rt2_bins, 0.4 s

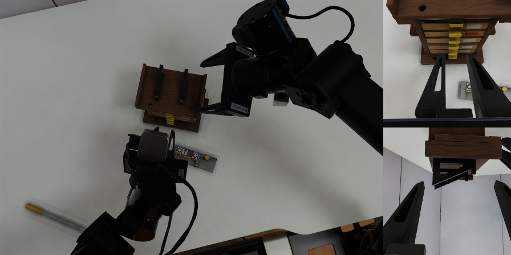R 353 -52 177, 24 62 -74, -94 34 -2, 75. L 305 36 100, 79 -36 -50, -42 -91 0, 26. Camera 160 20 839, 19 -5 -98, -24 -97 0

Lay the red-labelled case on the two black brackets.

0 119 125 138 132 119 142 54 128 128 128 128 128 128 186
